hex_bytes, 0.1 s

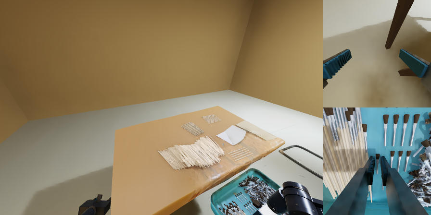R 484 757 245, -3 100 6, 92 1 39, 11. L -419 961 435, 0 67 74, 100 1 -1, 92. Base. Camera 542, 0 44 90, 100 0 0

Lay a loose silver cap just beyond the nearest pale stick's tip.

7F68007F97FD7F6801E1C80080080080080080000D800800800
